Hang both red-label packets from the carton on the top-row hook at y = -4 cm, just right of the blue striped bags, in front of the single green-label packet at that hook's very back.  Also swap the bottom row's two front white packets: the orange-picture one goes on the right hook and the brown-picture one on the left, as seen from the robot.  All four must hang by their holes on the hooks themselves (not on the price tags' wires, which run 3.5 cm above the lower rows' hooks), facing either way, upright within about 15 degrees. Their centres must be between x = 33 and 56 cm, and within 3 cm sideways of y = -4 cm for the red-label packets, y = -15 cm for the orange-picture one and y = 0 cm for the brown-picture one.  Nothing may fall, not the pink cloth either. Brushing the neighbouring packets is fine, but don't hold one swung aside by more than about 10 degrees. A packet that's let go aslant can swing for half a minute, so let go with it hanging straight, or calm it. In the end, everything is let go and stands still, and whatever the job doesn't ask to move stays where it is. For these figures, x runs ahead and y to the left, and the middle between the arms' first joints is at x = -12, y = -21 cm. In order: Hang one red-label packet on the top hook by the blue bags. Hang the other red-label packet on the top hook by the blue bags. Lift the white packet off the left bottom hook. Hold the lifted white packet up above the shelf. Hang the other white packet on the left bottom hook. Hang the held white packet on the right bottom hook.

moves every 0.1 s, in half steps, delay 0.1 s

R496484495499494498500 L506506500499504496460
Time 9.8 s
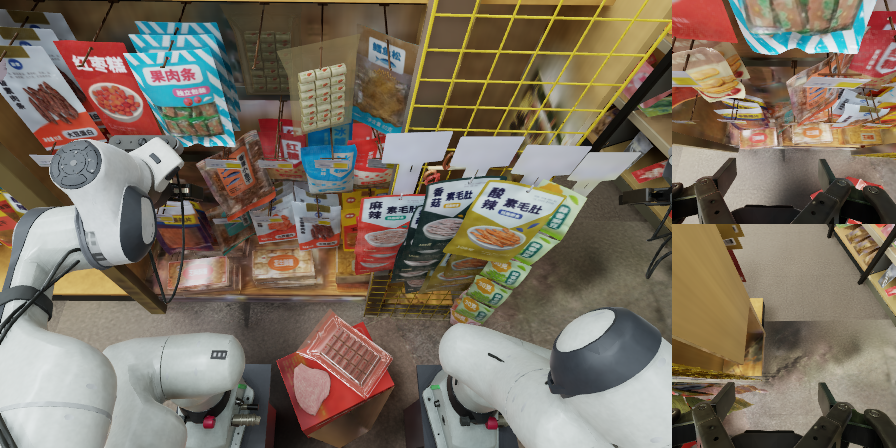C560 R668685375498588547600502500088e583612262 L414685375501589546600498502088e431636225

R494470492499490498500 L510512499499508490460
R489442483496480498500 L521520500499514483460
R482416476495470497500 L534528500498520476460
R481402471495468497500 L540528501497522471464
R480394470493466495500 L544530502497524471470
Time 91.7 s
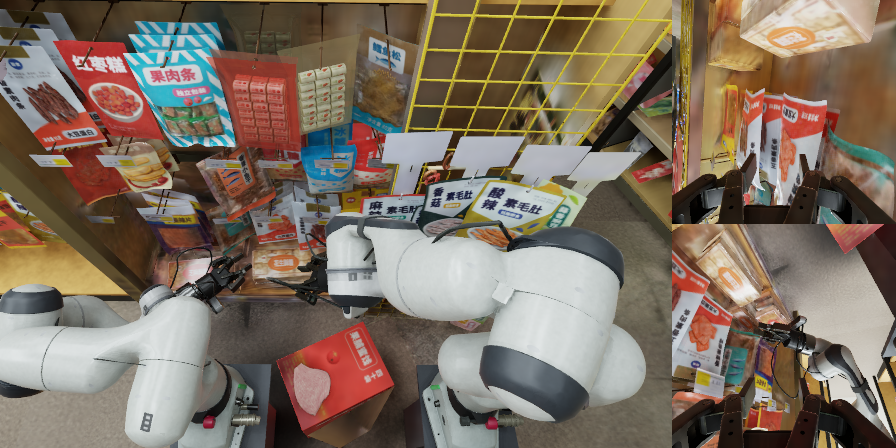C560 R475745353431567526466500406050e561610285 L428808397576500565436515575050e349704302

L503496497
L503496497
hold
hold
hold
hold
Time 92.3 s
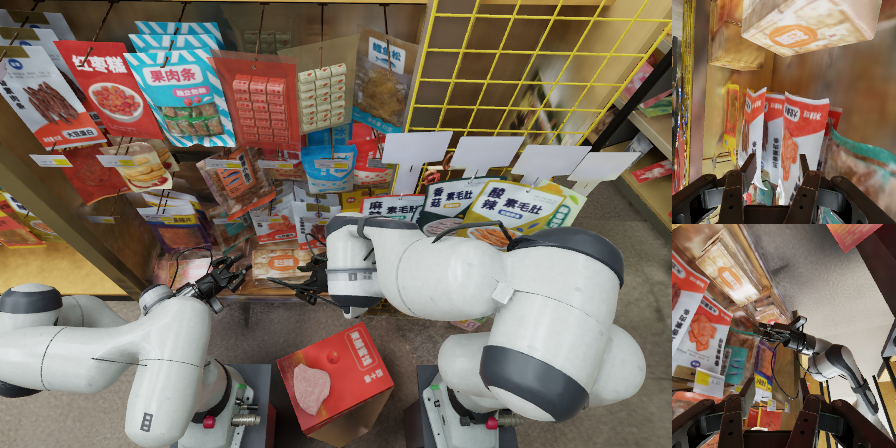C560 R475745353430567526466500406050e561610285 L429807397576500565436515575050e349703302

hold
L502504512500498500500
L502504522500494500500
L507506546500486500500
L511512569500480500500
L518516587500476500500e514548520
L523520598502472499500e520560527
L523526590499474498500
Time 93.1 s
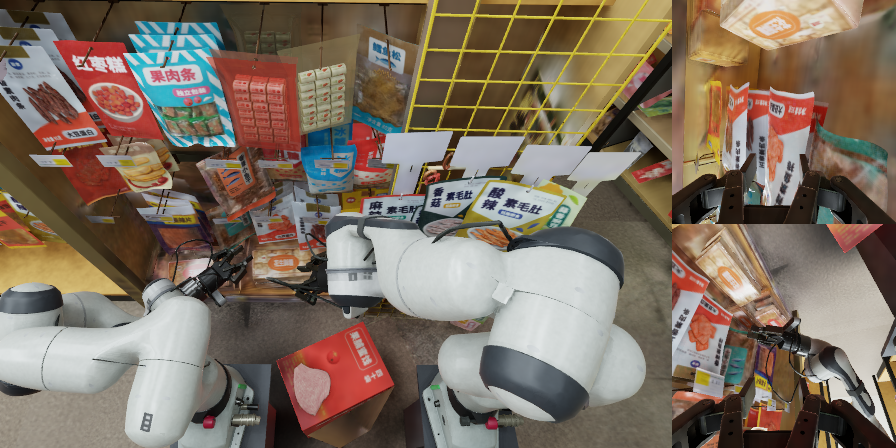C560 R475745353430567526466500406050e561610285 L429805405570500571429514569050e349704303

L523534580499478498500
L517536564499484498500
L511534548499488498500e521528550
L516534544499492498500e523516562
L527530545
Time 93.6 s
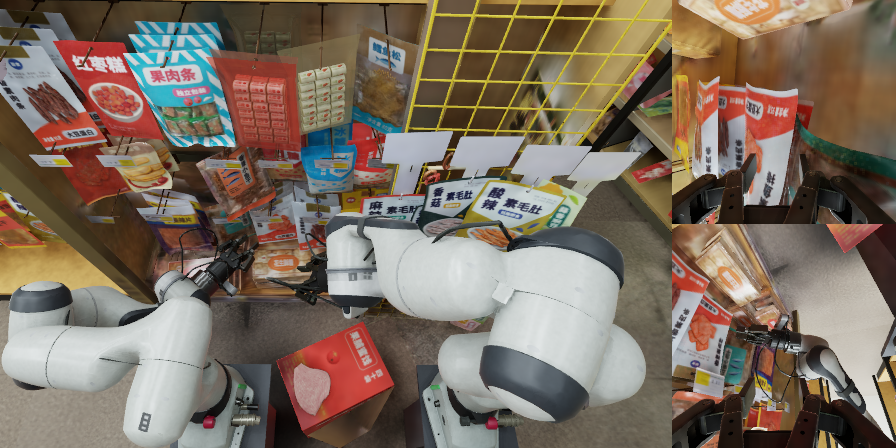C560 R475745353430567526466500406050e561610285 L431806415561500579422515561050e352709307

L538526549
L539522553e533506580
L533518545500502500478e532500578
L530518535500506500478
L523518512498520501478
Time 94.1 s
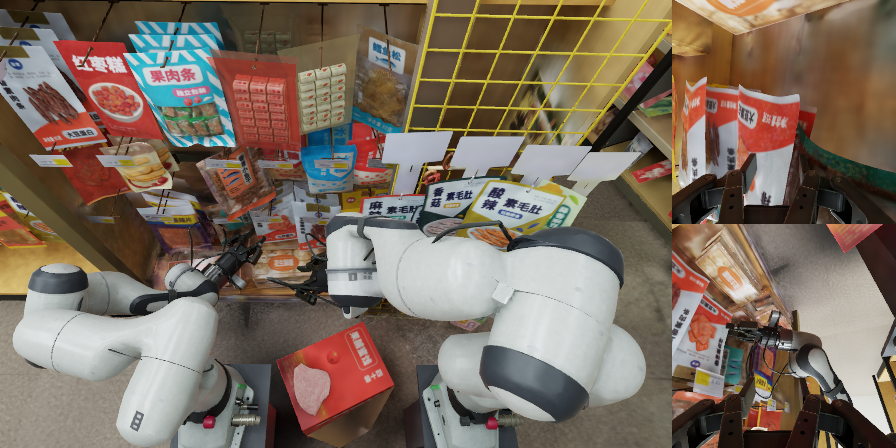C560 R475745353430567526466500406050e561610285 L438807422561500579422515561042e355709317

L515518493497530500495
L511514475495544497500e531458574
L513514463492554496500e533458577
L519514460492558496500
L520512465490556498500
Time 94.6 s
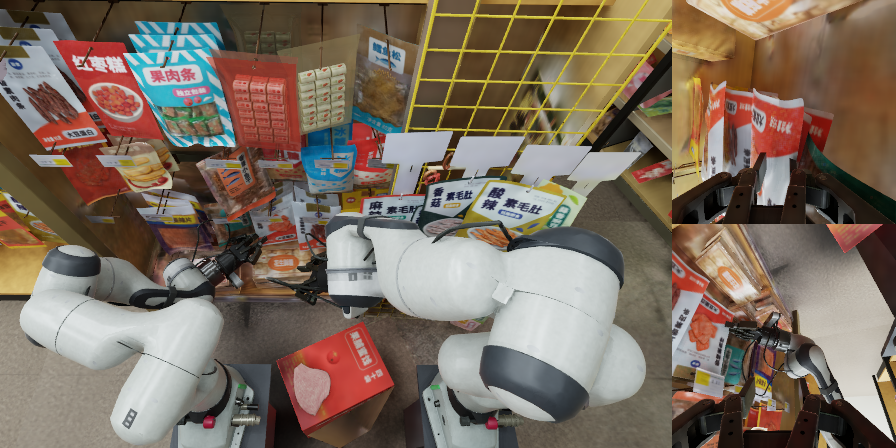C560 R475745353430567526466500406050e561610285 L440808420575499567434517574028e358704326

L520512470493548498500
L518516475493540498500
L515518474493536498500
L514518473493534498500
L512518474493532498500e517520517
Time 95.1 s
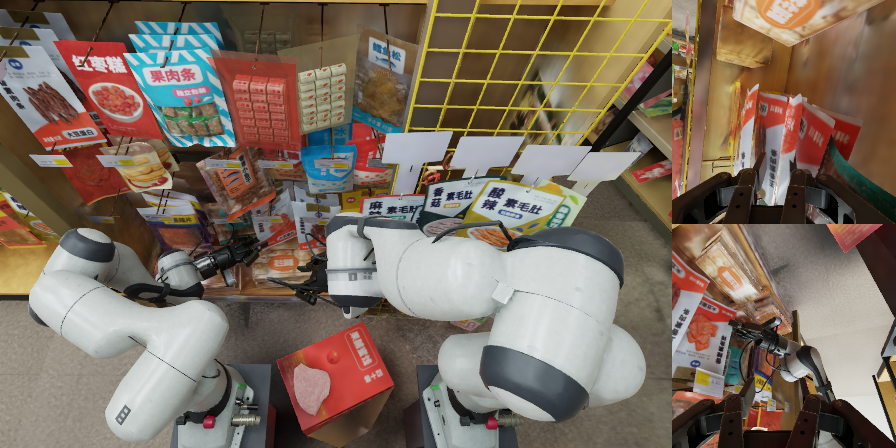C560 R475745353430567526466500406050e561610285 L443807415588499547454519587028e362700334

L510516478493530498500e514522514
L509516482493528498500
L507516489494520500500
L509518495494514500500
L510520497496512498500
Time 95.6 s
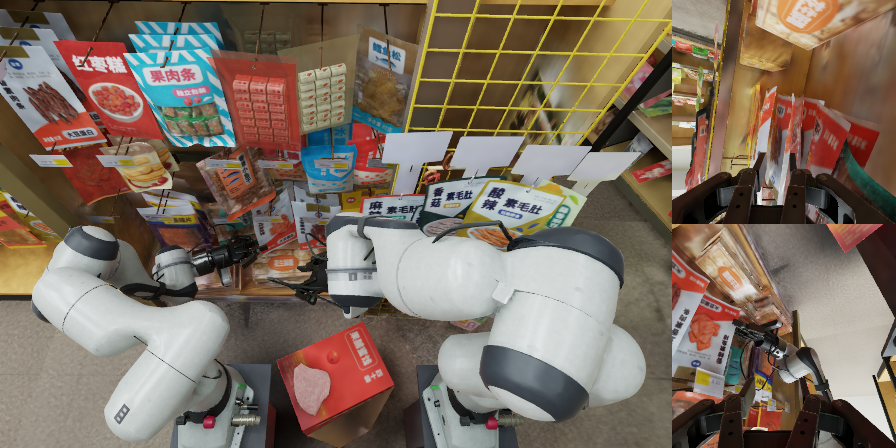C560 R475745353430567526466500406050e561610285 L443807412593500536465521591028e364700335

L509520495496510498500
L507520496496510498500
L506522495496508498500
L506520498497506500500
L504518502
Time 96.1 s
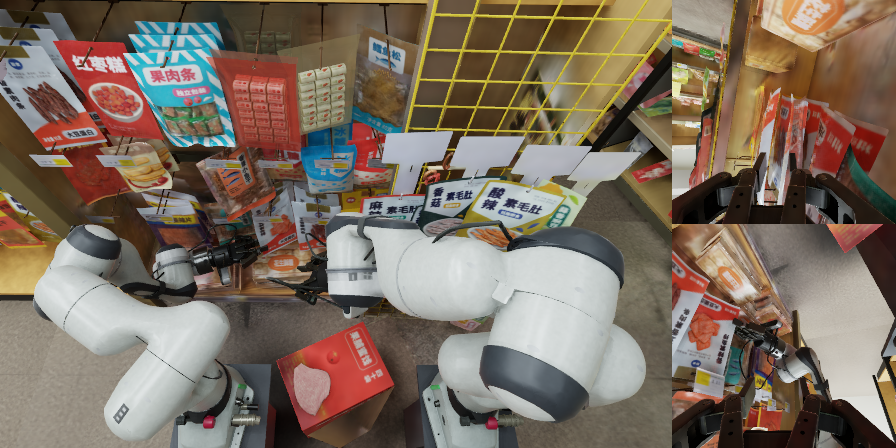C560 R475745353430567526466500406050e561610285 L444807411595500532468522592028e364701336

L503512503499502498472
L500506503499500498472
L498502501500500500473
L497498500500500500488
L497496500
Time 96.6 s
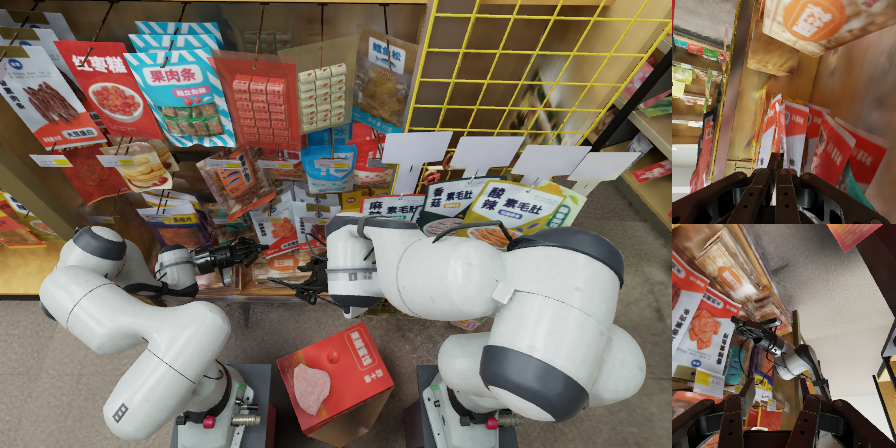C560 R475745353430567526466500406050e561610285 L445810411595500531470523592004e366704337

L497496500
L497496500
L497496500
L497496500
hold
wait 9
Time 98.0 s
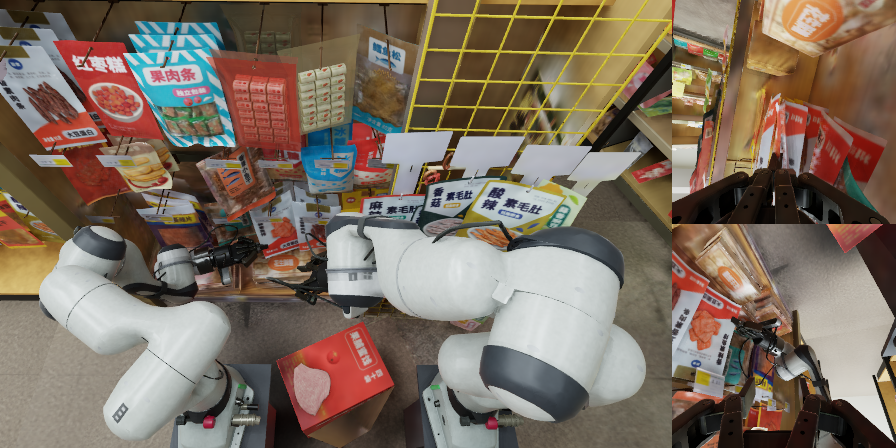C560 R475745353430567526466500406050e561610285 L444810412595500531470523592001e366703337

L503498497
L503498497
L503498497
L503496497
L502494496503502500499
L499492493503504500499
L496494485504508502499
L493492480506514500499e494502492
L491494471506518500500e495506491
L489494468507518499499
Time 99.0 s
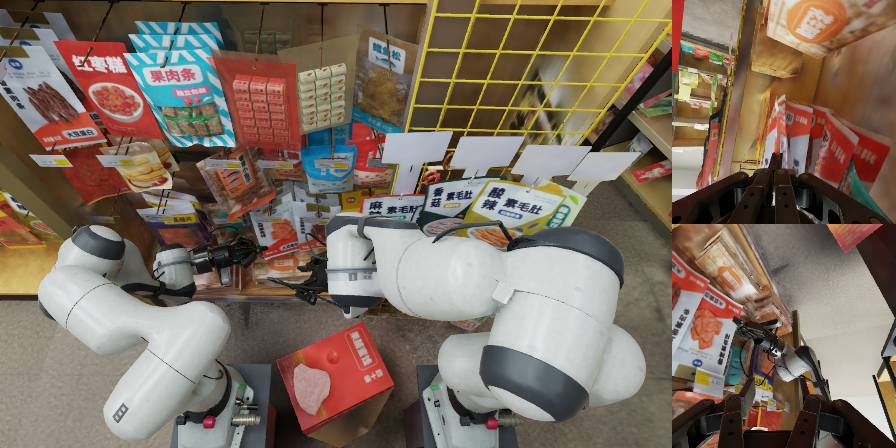C560 R475745353430567526466500406050e561610285 L444809409596501527474522594001e365703337

L490496472506518498499
L491496476506516498499
L493496485506514498499
L492496491507512499499
L493492495513508500499e495508491
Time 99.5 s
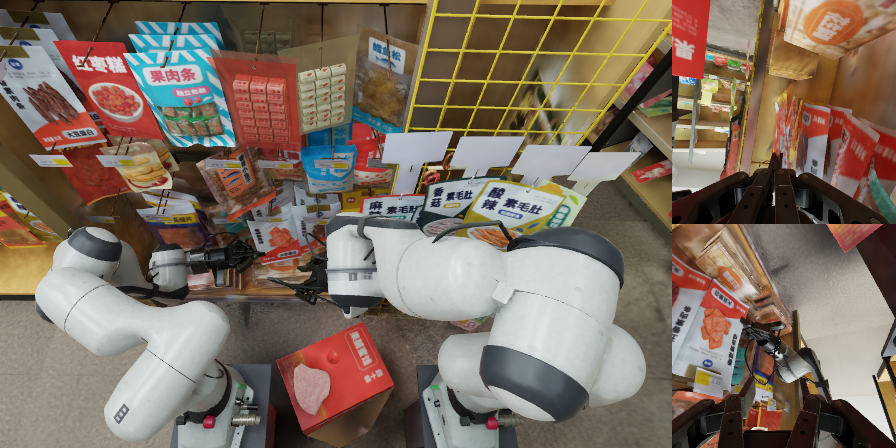C560 R475745353430567526466500406050e561610285 L443808404598501518482519597001e364702335

L492488499520506502499e491506486
L490484501531502503500
L488482502539500503500
L490486498538498502500
L496490495533498501499
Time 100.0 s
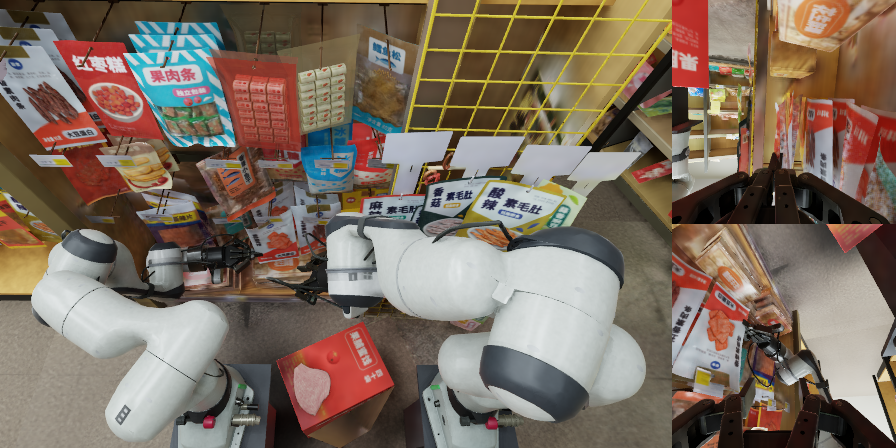C560 R475745353430567526466500406050e561610285 L441807402599501514486505599001e363702334

L500494497521500500499
L504496499513500500499
L505496503510500499500
L505496503507500499499
L505498503507500499499
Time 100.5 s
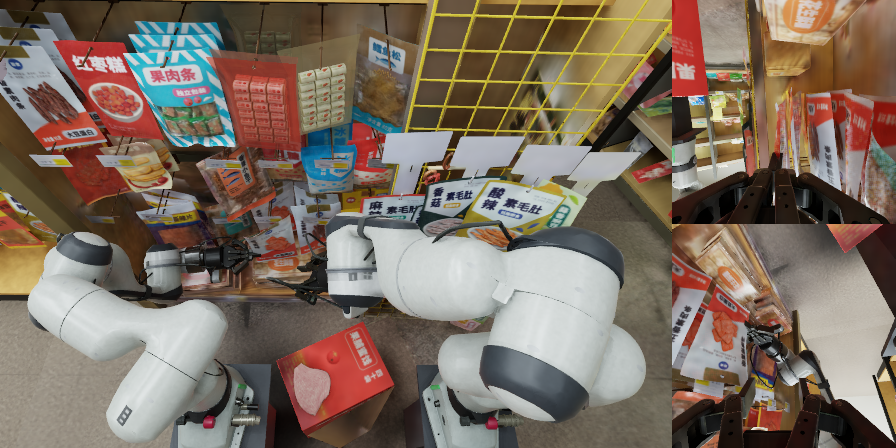C560 R475745353430567526466500406050e561610285 L440806401599501514486496599001e361702332

L504498502
hold
hold
hold
hold
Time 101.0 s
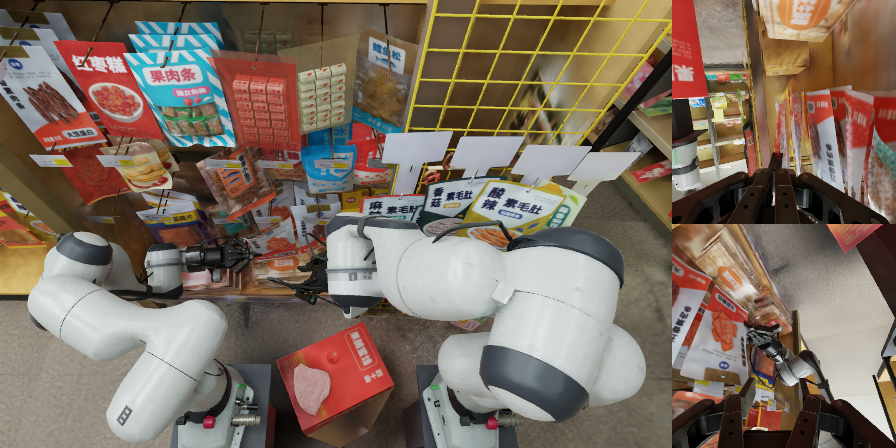C560 R475745353430567526466500406050e561610285 L440805401599500514486493599001e361702332

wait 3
L503502503
R499500498 L499494490497500500500
R497500497500496500500 L496484477494502500499
R496500495500494500500 L491466455489508499500
R495500494500492500500 L486450436484512500500
R495500494500490500500 L479440429482514500499e474430469
R495502494499488498500 L477428420480516501500e472418463
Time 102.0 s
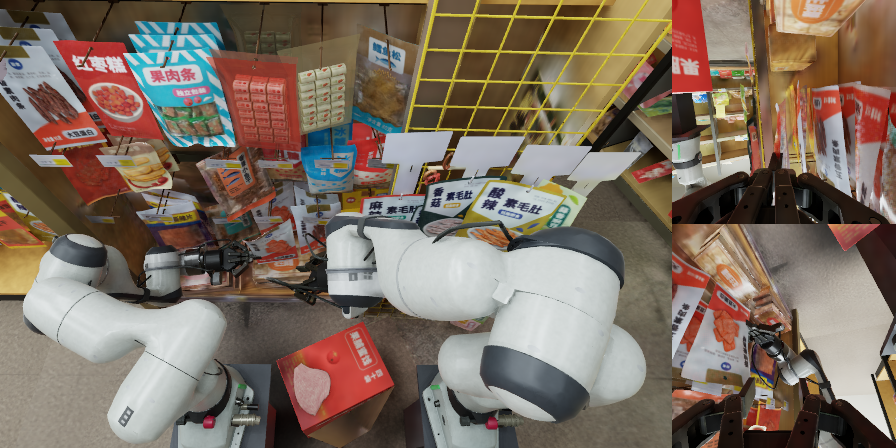C560 R474744353430566525467500406050e561610285 L441803397599499512488496599001e359700329

R496504493499486498500 L473422415478516502500
R495504491499486498500 L476418413478516502500
R498506491496490498500 L485436432483514501499
R497506490496490498500 L487432435486516502500e487428469
R497504490496490498500 L488428437487518503500e489428468
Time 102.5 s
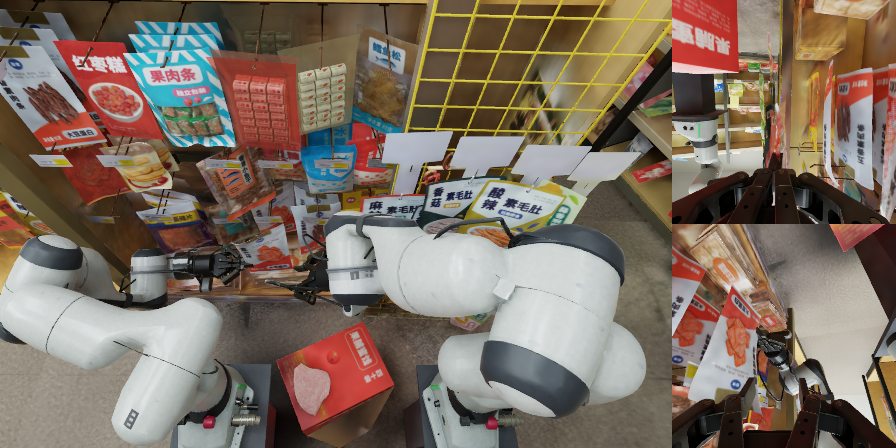C560 R473744352428566522472502404050e562610286 L437792384600499505495504600001e355689322

R495504488496488498500 L487416435488518502500
R497504490496490498500 L487432451490512501500
R497504490496490498500 L487428451494514502500
R497504490496490498500 L490422451495516504500
R494502490496490498500 L493408448497520503500e505416472
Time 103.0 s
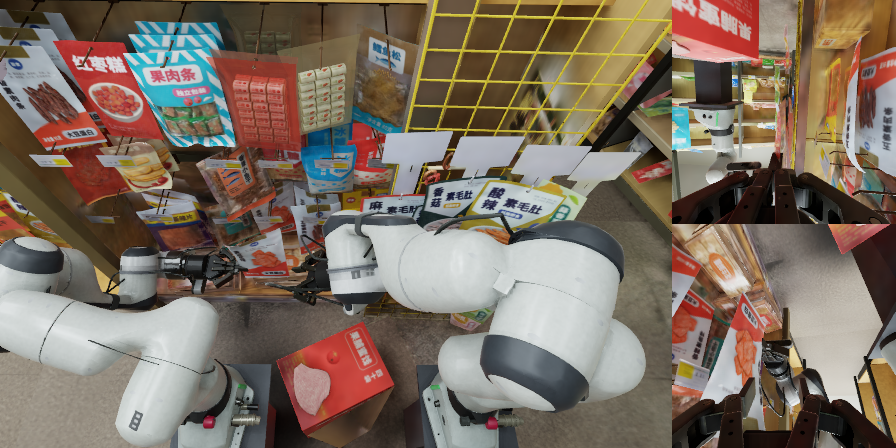C560 R472744352427566519477502403050e562610287 L436781376600498497503505600001e353680316

R495502491495492497500 L494424458495516504500e505430475
R495502491495492497500 L490422457495516504500
R494502490493490498500 L489418452497514503500
R492500491494490500500 L491410445497516503500
R494500492494492500500 L491428455495514504500
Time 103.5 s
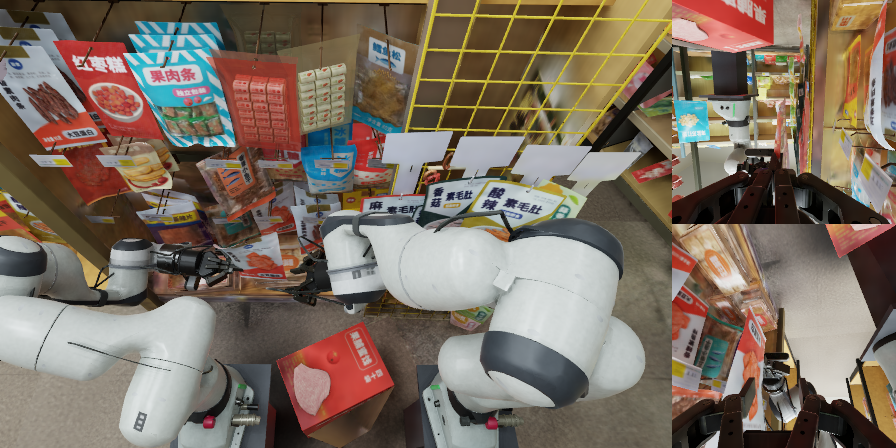C560 R472744350426566515482502402050e562610288 L436767370599498488512501599001e353670312

R495502494496492498500 L493426454497514505500
R494502492495492497500 L491422452497516505500
R494500492495490497500 L493410448498518504500
R492500494496492498500 L492430460498514504500e522434476
R492498496496494498500 L502432459498514504500e526432475
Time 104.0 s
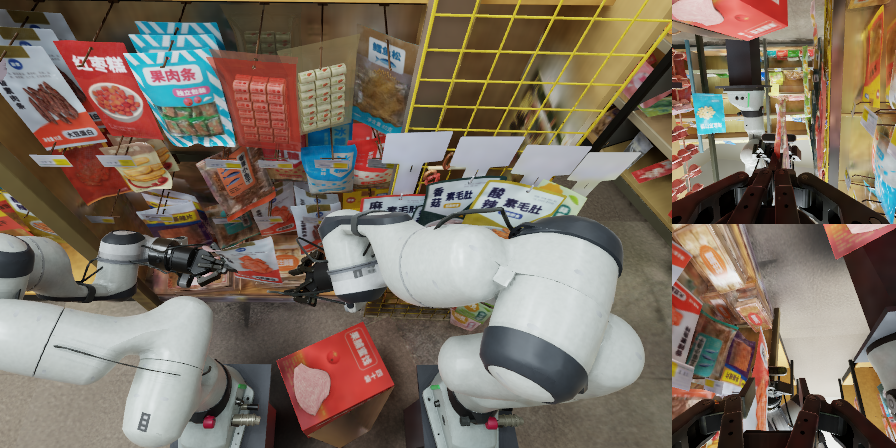C560 R471745350426566512486502401050e562610289 L435755364598498481519498598001e355660308

R492498496496494498500 L512434461497512505500
R492498496496494498500 L514440464494510502500
R493498498496496498500 L525452471493508504500
R494498500 L529464478493506504500
R494498500 L532472486493504504500
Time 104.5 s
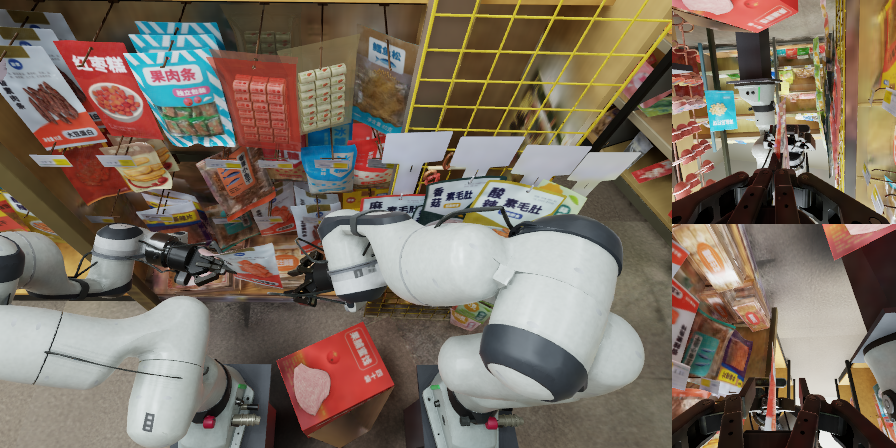C560 R471745349426566510488502401050e562610289 L437745358597499474526495597001e358651303

R494498500 L528478492493500504500
R496498501 L526482499493498504500e513476500
L522486505493496504500e513480500
L521486506491494502500
L519486507491494502500
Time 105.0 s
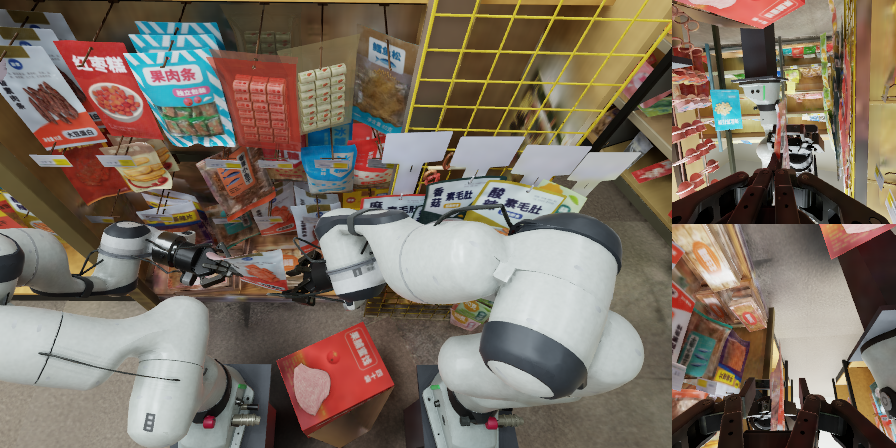C560 R470744349426566508490500401050e562610290 L443742355595500470530495595001e359648303

L518486509491494502500
L517486511491494502500
L516486513491494502500
L512488514491492502500
L509488514491492502500
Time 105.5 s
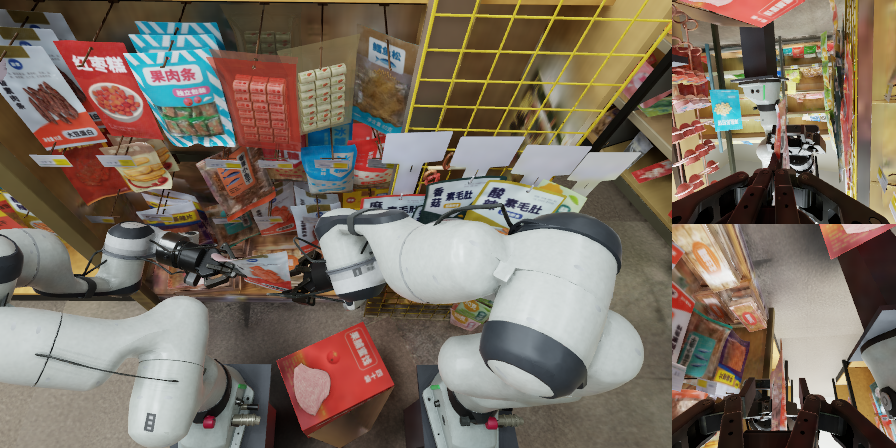C560 R470744349426567508490500401050e562610290 L445742354595500470530494595001e359648303

L505488512491492502500
L503488513491494502500
R500500500500500500460 L503488513491494502500
R500500500500500500460 L503488513491494502500
R500500500500500500460 L502492509491496502500
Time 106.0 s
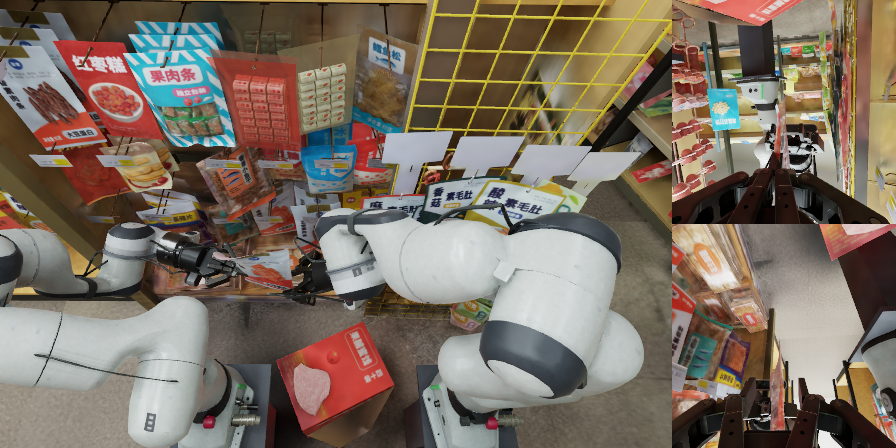C560 R470745349426567508489500401041e562610290 L446741355596499472528495596001e360648302

R500500500500500500469 L501496504494498502500
R500500500500500500485
R499500498500500500492
R499500496 L501502504
R498500494 L501502504
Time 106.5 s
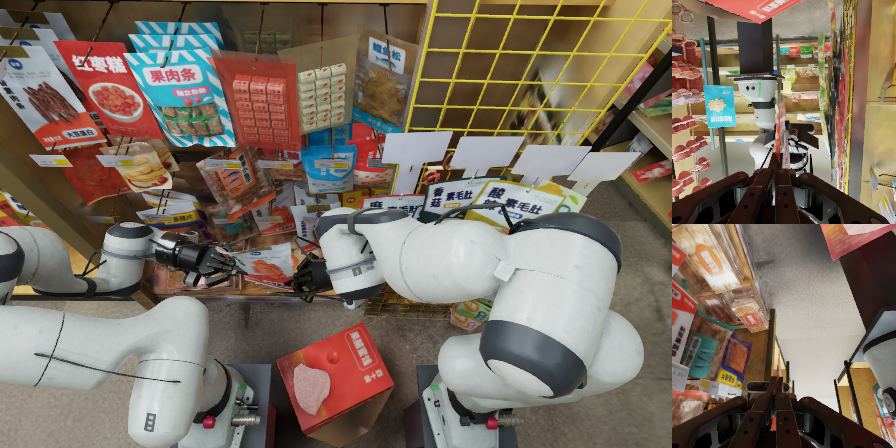C560 R470744350426567509489501401002e562610290 L446740355596500473527499596001e361646303

R498500494 L501502504
R498500494 L501502504
R498500494 L501502504
R498500494 L500502503
R498500494
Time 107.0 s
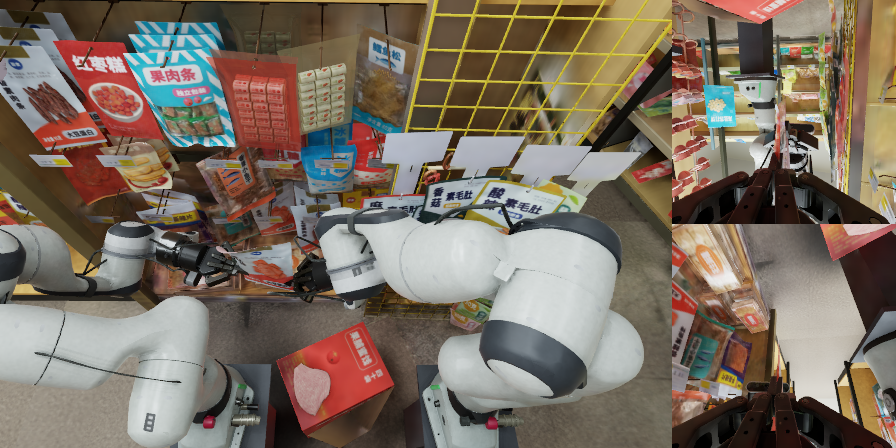C560 R471745350426567509489500401002e562610290 L446740355596500473527499596001e361645303

R496498495
R496498495 L498500504
R496498495 L498500504
R496498495 L498500504
R496498495 L498500504
R496498495 L498500504
R496498495 L498500504
R496498495 L498500504
R496498495 L498500504
R496498495 L498500504502500499540
R497500497 L498500504502500499540
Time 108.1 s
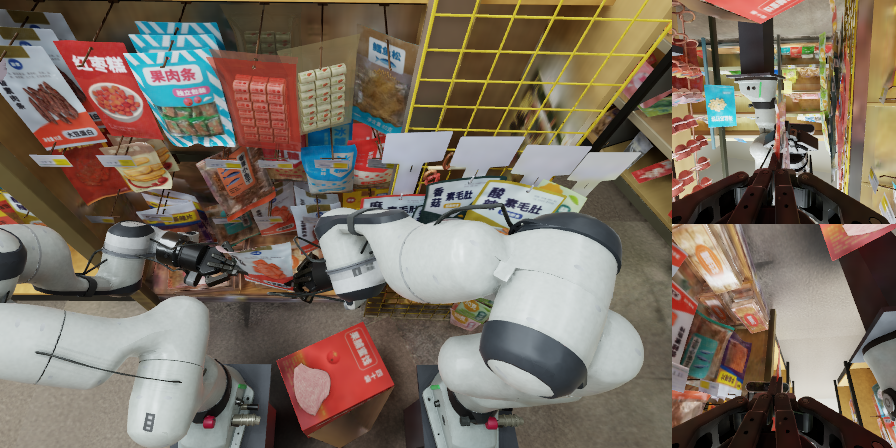C560 R470745349426567509489500401001e562610290 L446740355596500473527499596001e361645304

R497500497 L497500505502500499540
L494500502502500499536
R506500510 L478500505502500499522
R510500515 L464500507500500497509
R510500515 L446506514499498498500
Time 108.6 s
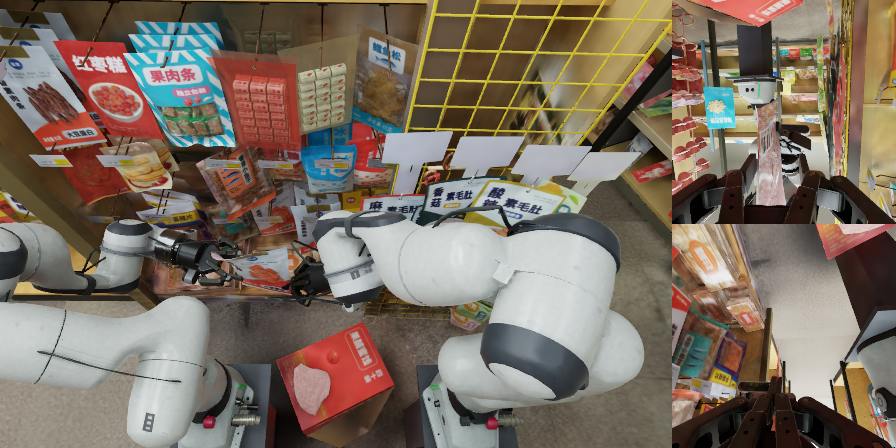C560 R469745347426567507491500400001e562610290 L444740357596501473527498596050e361646304

R510500515 L436516517497496497500
R510500515 L448542525497488497500
R507500512 L465564530497484497500
R506500508 L484564524498486494500
R503500503 L500574528499482496500e455584490
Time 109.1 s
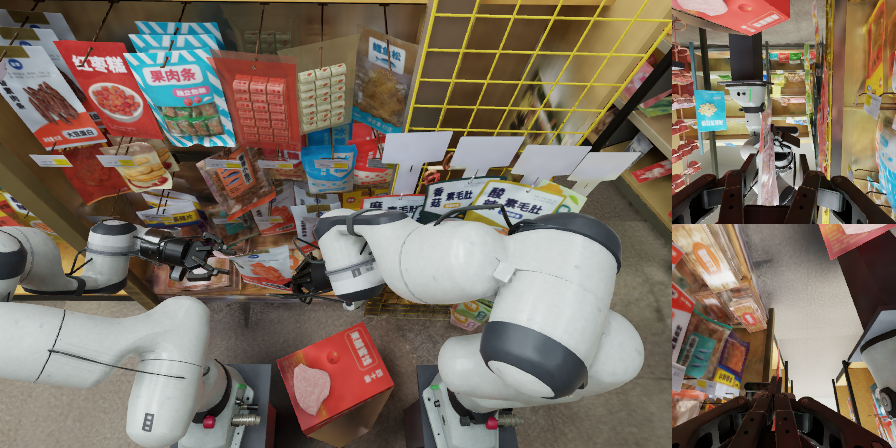C560 R470744349426567508489500401001e562610290 L434745364598502481519499598050e359649304

R503500500 L508580535499478496500e456588488
L508584538500476497500
R503500500500504500500 L507586539500474497500
R504500502 L506588542502472496500
R504498505500508500500 L506584545502472496500
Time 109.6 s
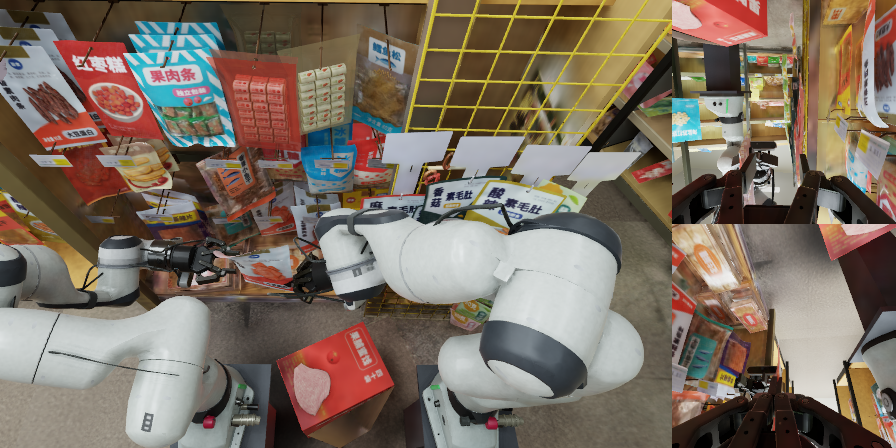C560 R470745349426567508489500401001e562610290 L434760371600501496504500600050e353662304

R506498508500512500500 L507584546502472496500
R508496509501514502500 L507584549500470497500
R509498511503514500500 L507582549502472499500
R512496511503514500500 L513580549502472499500e483592483
R512496511504514499500 L518580550502470499500e486596480
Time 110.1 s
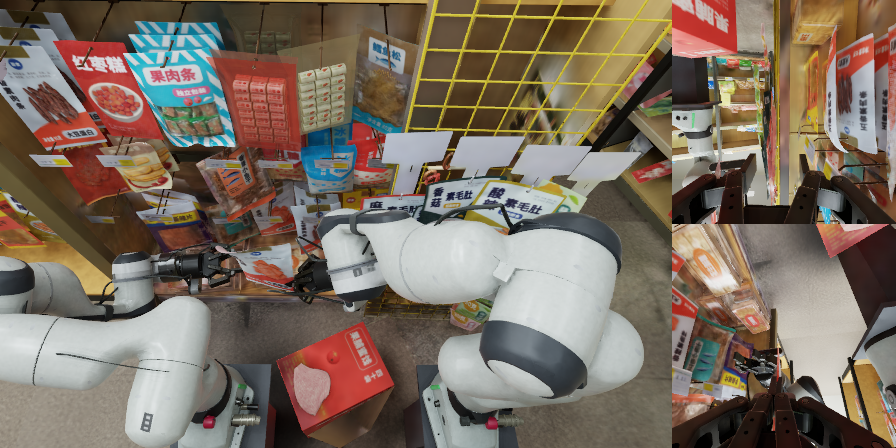C560 R471745349426566510484498401001e562610290 L435776380599501515485502599050e349677304

R513496512506514498500 L521574550503470497500
R513496512507512496500 L531568550505470496500
R512496511507512496500 L538566549506470498500
R512496508507512496500 L543562548504472499500
R512494508507512496500 L547560549504472499500
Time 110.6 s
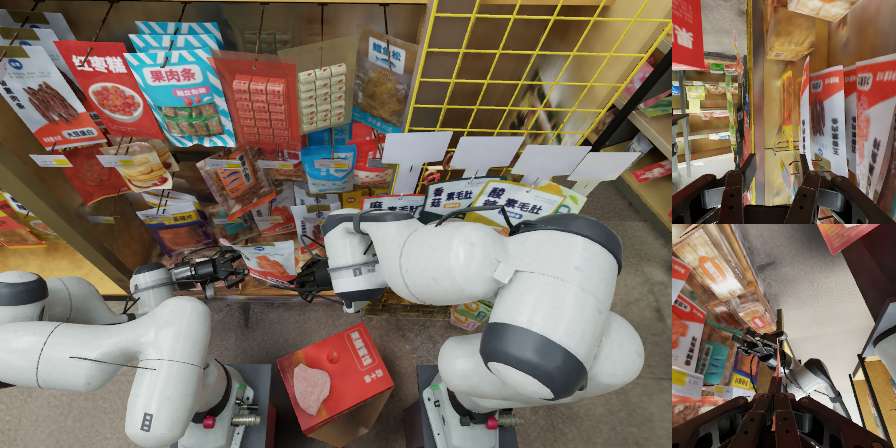C560 R472745351427566515477497403001e562610289 L440791389595501531469502595050e348693304

R512494508507512496500 L548558548504472499500
R512494508507512496500 L544552546504474499500e515574508
R512496505507510496500 L540546545504476499500e516562516
R512496505507510496500 L534540537506482500500
R512496505507510496500 L527534529505486503500
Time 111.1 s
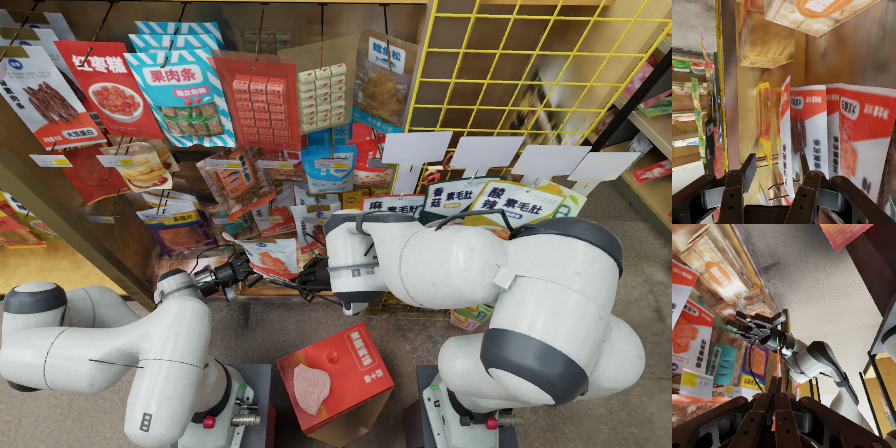C560 R473745352428566519472496404001e562610288 L449801396589499545455503589050e350707304

R511496507507508496500 L519526526504488505500e512520524
R509496505509506495500 L510514518504490505500e508502525
R509496505509504495500 L507510512504494505500
R508498504507504496500 L508506509504496505500
R508496504507504496500 L505504509504496505500
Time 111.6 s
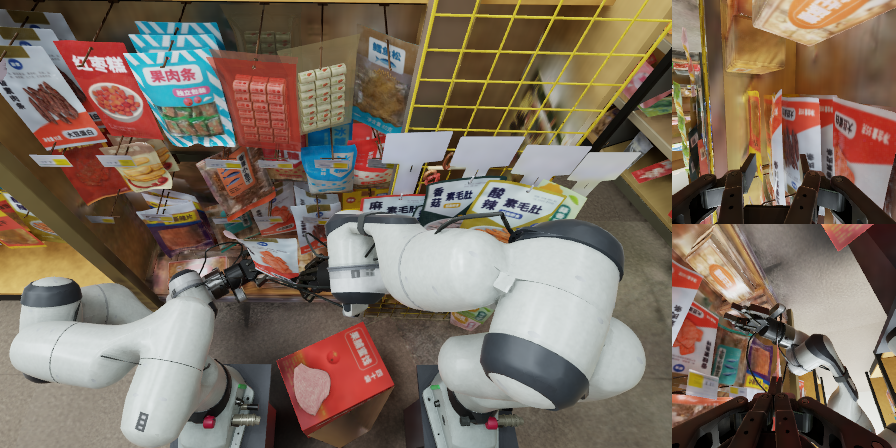C560 R474745353428566522468497405001e562610287 L453808401586500551449503586050e353712310

R507496502506504498500 L505506509505494503500e506490526
R505498503503504497500 L506506508505494503500e509488532
R504498502 L509506505505496503500
L511500504
L503494503e504484523
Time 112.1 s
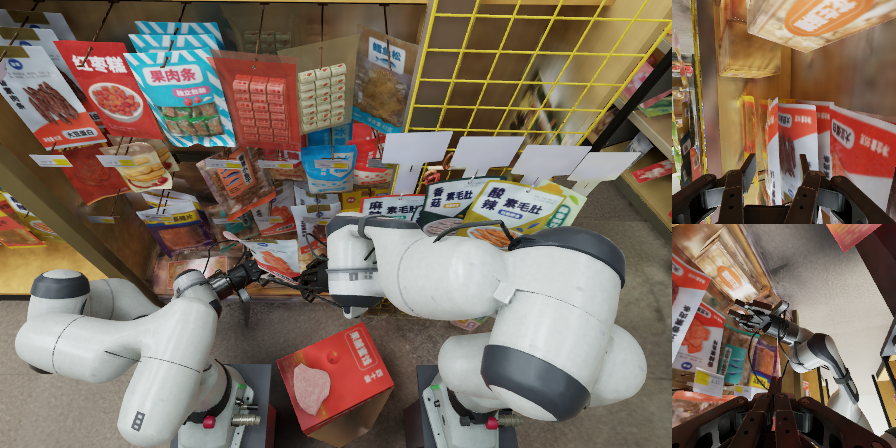C560 R475744353430567525466500406001e562610285 L455811402584501554446503584050e355712314

L497488503e500484513
L496486498
L493486495
L493484495
L492482494
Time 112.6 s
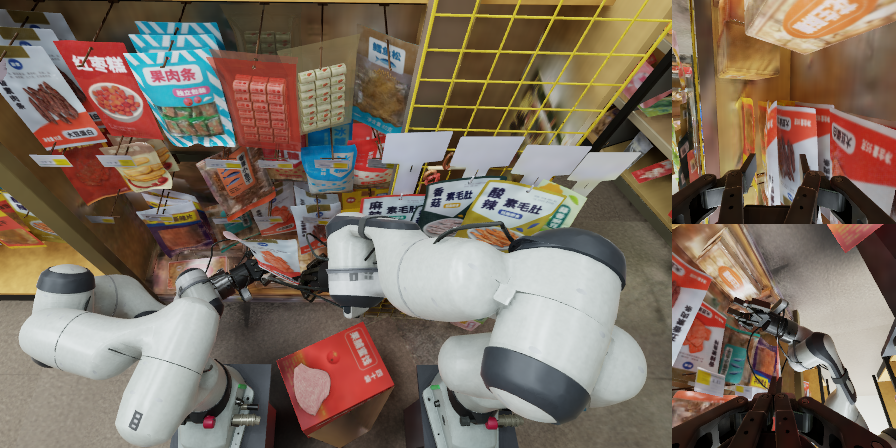C560 R476744353430567526466501406001e562610284 L456812403584500555445502584050e356712317

L492484494
L492486494
L494488492
L498490491
L502492493
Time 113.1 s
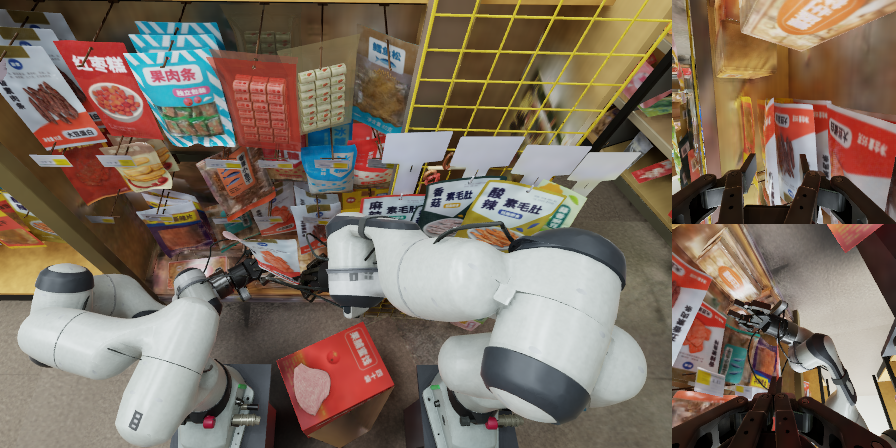C560 R476744353430567526466501406001e562610284 L455810404584500555445500584050e356711317

L503494495
L503498497
hold
hold
hold
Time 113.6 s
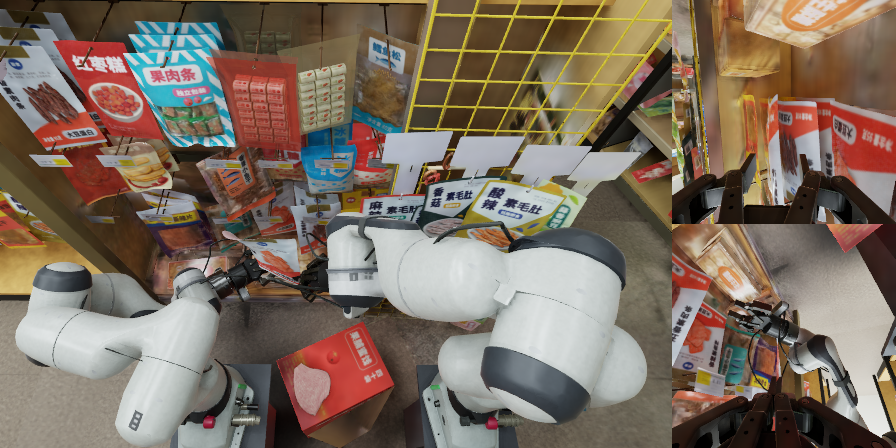C560 R476744353430567526466500406001e562610284 L456809402584500554446500584050e355710317

hold
L508500506
L518498509
L541494515
L565492521e520504543
L574494526e528504555
L580500524
L566506520
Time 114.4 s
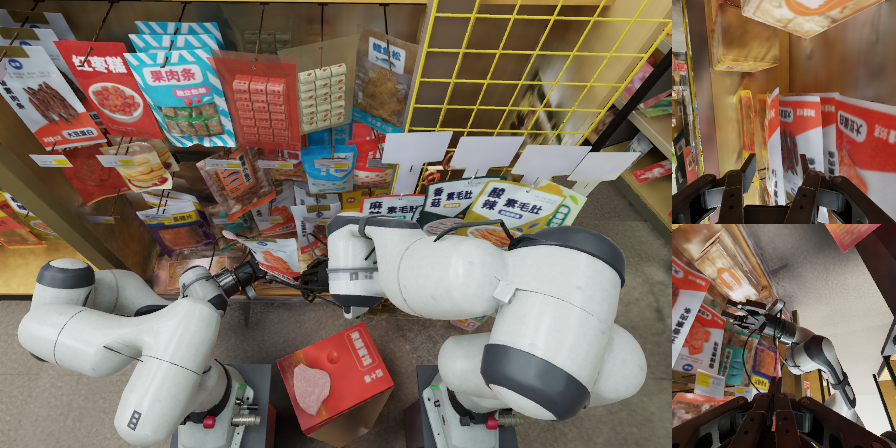C560 R476745353430567525465499406001e562610285 L462807404583499556444500583050e357710320

L545508520e529496554
L536510522e530496551
L535512526
L537510526
L537508529e539490562
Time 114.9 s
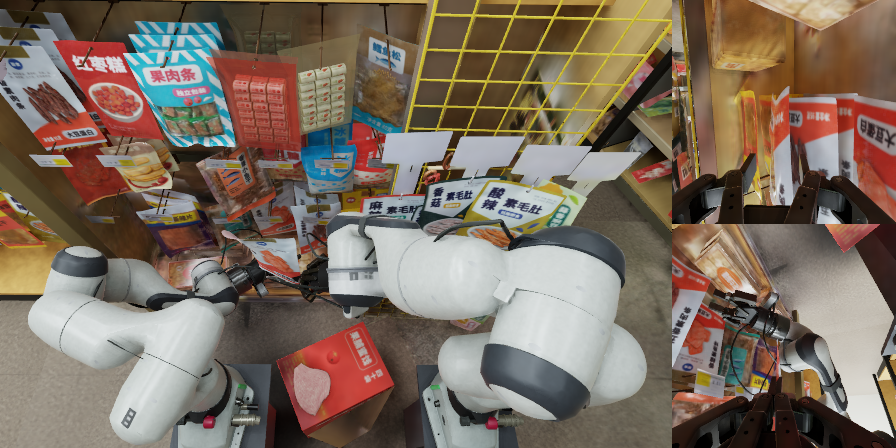C560 R475745353430567525465499406001e562610285 L470807406583500555445501583050e360710327

L534506531e540488563
L530508527
L525508521501506502478
L521508519501506502478
L515506518500506500478e537478553
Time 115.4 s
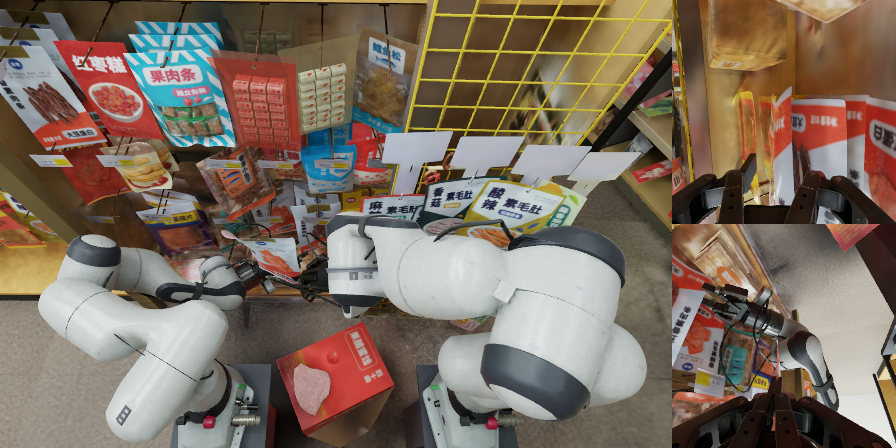C560 R475744353430567525465499406001e562610285 L476807409584500555445501584042e365708335

L514504517502516499494e546468564
L513506512501528502500
L512506514501542502500
L514504514498552501500
L513504510498548501500
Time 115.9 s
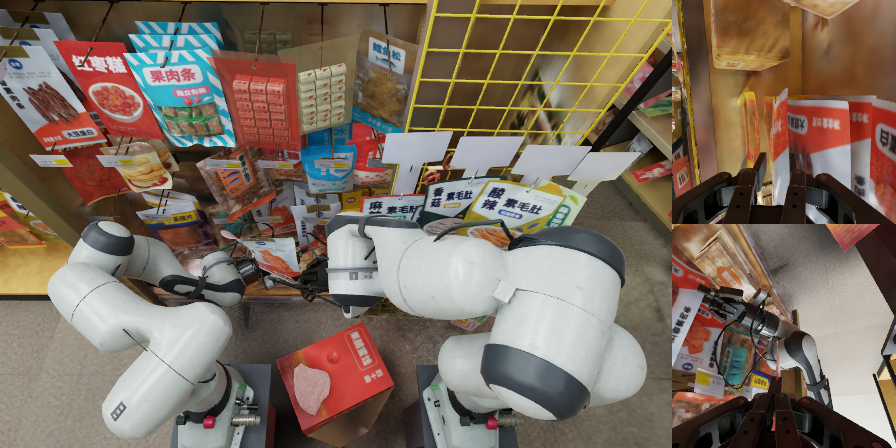C560 R475744353430567525465499406001e562610285 L477807411587499549451500587028e369705341

L512508505498540501500
L512508498498528501500
L510510494497520500500
L508510491499514498500
L506508492499512498500
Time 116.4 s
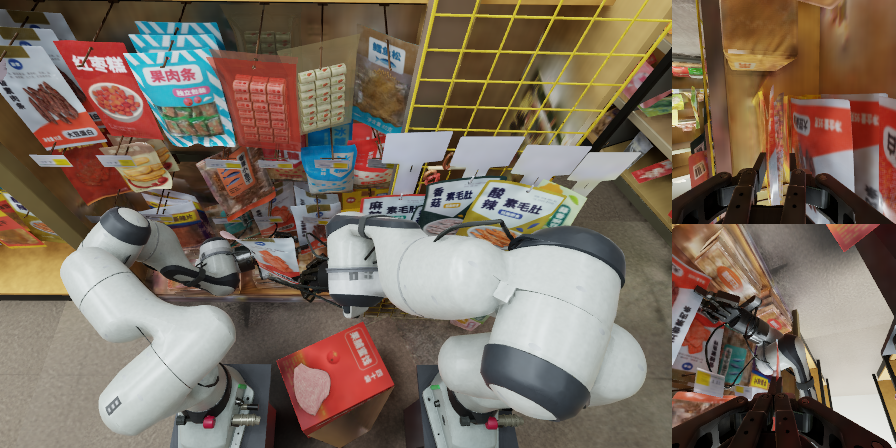C560 R475744353430567525466500406001e562610285 L478807413595500533467499595028e376701349

L508508494499510498500
L507506496499510498500
L507506499499508498500
L507506502
L506506500499502498472
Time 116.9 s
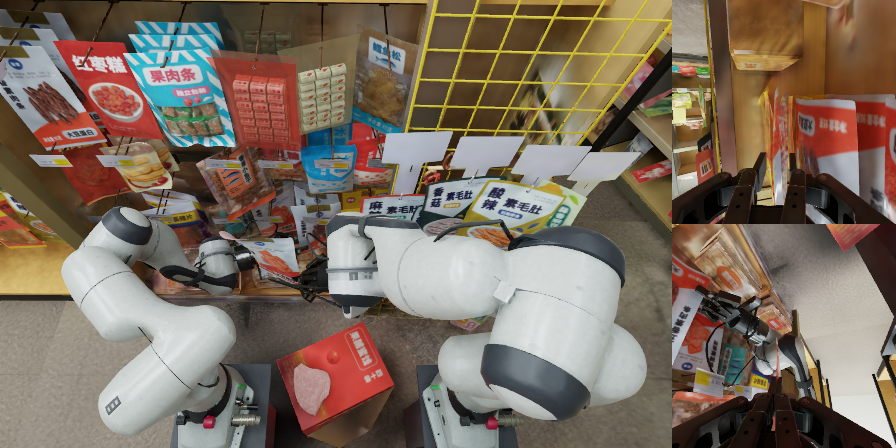C560 R475744353430567525466500406001e562610285 L478807412596500529471500596028e377701349

L506506500499500498472
L503504500499498498473
L500504500499498498489
L497504503
L497504503
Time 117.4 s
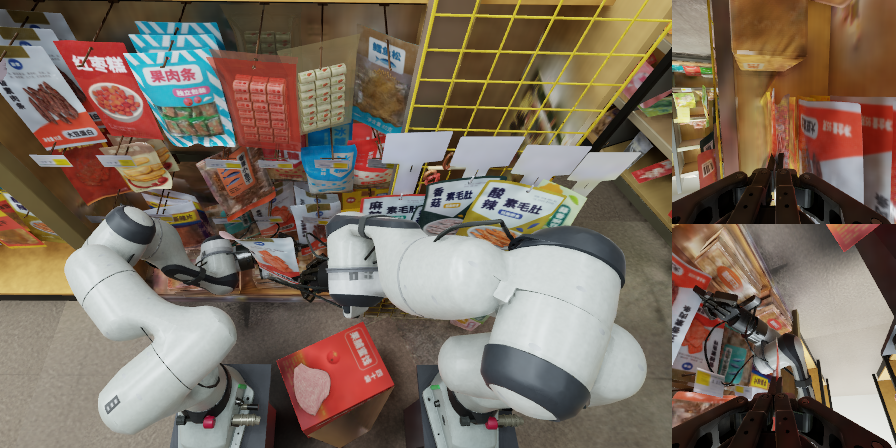C560 R475744353430567525466500406001e562610285 L479807412596500527473501596003e378701350

L495502504
L495502504
L495502504
L495502504
L497502503
L497502503
L497502503
L497502503
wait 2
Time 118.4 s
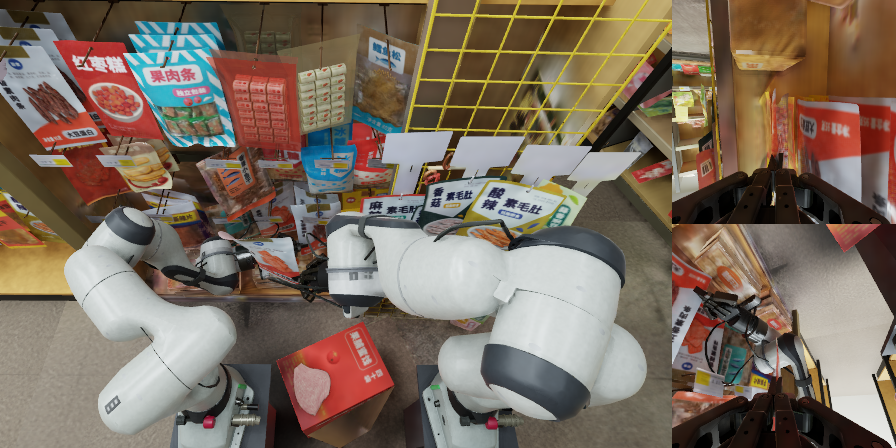C560 R475744353430567525466500406001e562610285 L479807412596499528472501596002e378702349

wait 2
L500500500
L500498500501500502498
L500496500504502502498
L499492498505504503498
L497490497511508504498
L496490495517512504498
L495490494521516506498
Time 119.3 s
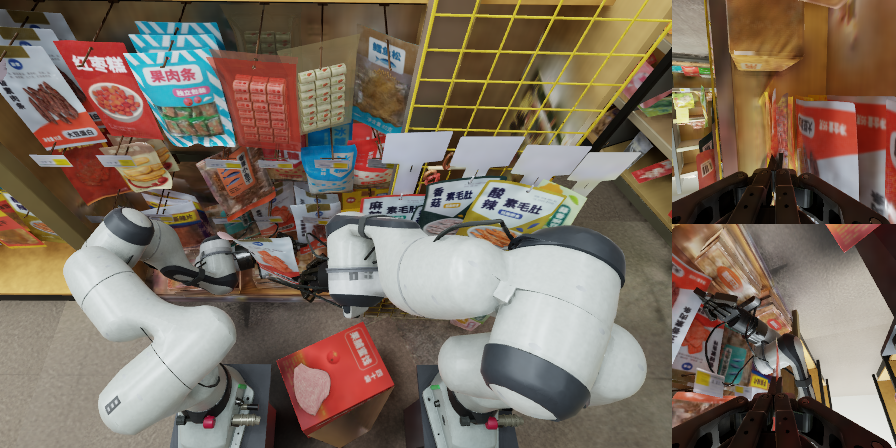C560 R475744353430567525466500406001e562610285 L478807413596500527473499596002e378702349

L497490490525520505498
L501490483527520504498
L505488478527522504498
L511486473523518502498
L514484470520518502498
